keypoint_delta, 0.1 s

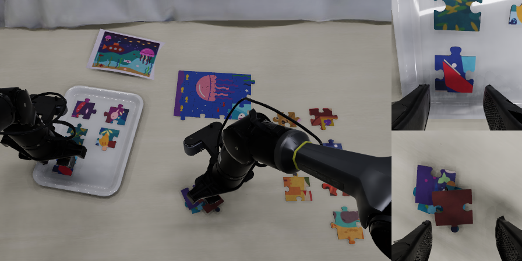R 46 699 240, -14 99 -2, 81 13 57, 56. L -290 707 306, 3 100 2, 98 -3 -18, 52. Camera 754, 0 88 47, 100 0 0

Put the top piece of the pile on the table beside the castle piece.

R484520497506499495494499496 L500491502494501503503499501
